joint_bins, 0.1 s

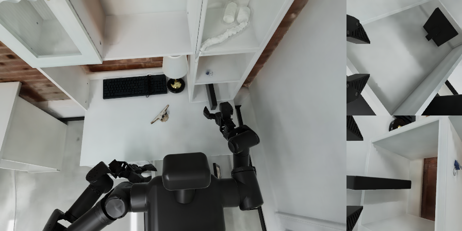R joints 3 -13 -10 -146 -34 82 -11, 483 -236 131, 81 12 -57, 14 -99 -1, 108. L joints 64 55 24 -144 -21 -15 -59, 115 158 30, -1 -59 -81, -79 50 -36, 56. Camera 15 25 1199, 37 -1 -93, -7 -100 -2

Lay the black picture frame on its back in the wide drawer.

128 128 128 128 128 128 128 255 106 142 103 124 126 139 128 133
